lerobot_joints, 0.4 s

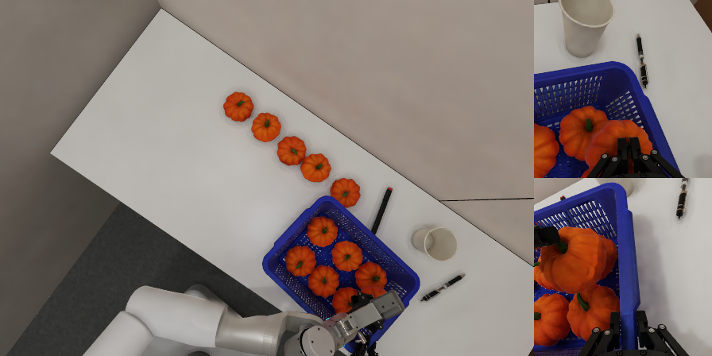R joints -4 23 -1 -122 65 45 -32, 463 -223 92, 78 19 -59, -6 -92 -38, 17. L joints -64 3 65 -73 -100 31 47, 555 -164 145, 56 -48 -68, -35 -88 33, 4. Camera 566 191 1012, 6 5 -100, 63 -78 0
{"right_j1.pos": -4.2, "right_j2.pos": 22.8, "right_j3.pos": -1.5, "right_j4.pos": -121.8, "right_j5.pos": 64.9, "right_j6.pos": 45.0, "right_j7.pos": -32.5, "right_grip.pos": 23, "left_j1.pos": -64.3, "left_j2.pos": 3.0, "left_j3.pos": 65.5, "left_j4.pos": -73.3, "left_j5.pos": -100.3, "left_j6.pos": 30.7, "left_j7.pos": 47.4, "left_grip.pos": 6}

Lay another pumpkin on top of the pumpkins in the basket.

{"right_j1.pos": -4.2, "right_j2.pos": 22.8, "right_j3.pos": -1.5, "right_j4.pos": -121.8, "right_j5.pos": 64.9, "right_j6.pos": 45.0, "right_j7.pos": -32.5, "right_grip.pos": 0, "left_j1.pos": -64.2, "left_j2.pos": 2.7, "left_j3.pos": 67.9, "left_j4.pos": -71.6, "left_j5.pos": -99.6, "left_j6.pos": 28.7, "left_j7.pos": 45.5, "left_grip.pos": 0}
